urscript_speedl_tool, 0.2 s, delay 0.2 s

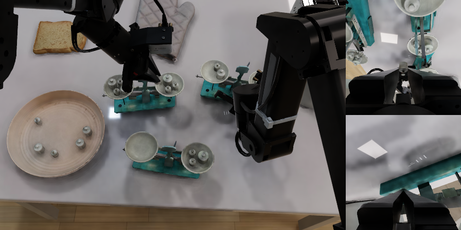R 193 680 408, 16 62 77, -86 -29 41, 0. L -33 543 384, 59 81 -8, 3 7 100, 14. Camera 711, 1 88 47, 100 -1 0

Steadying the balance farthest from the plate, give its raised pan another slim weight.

speedl(in_tool([-0.001, 0.000, -0.001, 0.00, 0.00, 0.00]), a=5) # right
rq_move(255) # right
speedl(in_tool([-0.152, 0.082, 0.133, -0.09, 0.03, 0.01]), a=5) # left
rq_move(230) # left
